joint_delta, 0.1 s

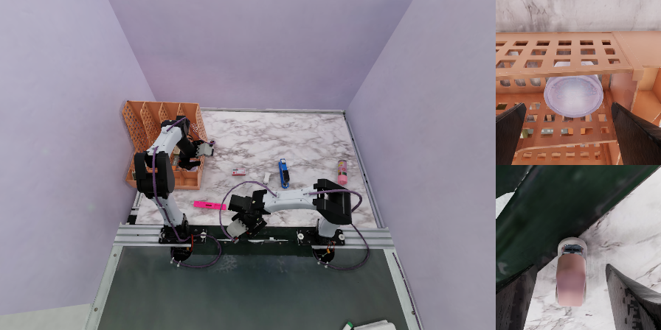R joints 79 100 62 -44 -12 -56, 55 0 22, -18 17 -97, 70 71 0, 65. L joints 0 104 82 -69 15 92, 334 299 83, -1 -25 -97, -100 3 0, 81. Camera -180 34 939, 50 -1 -86, 1 -100 2

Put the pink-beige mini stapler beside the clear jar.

R498498494512501514499 L498500493505488491499
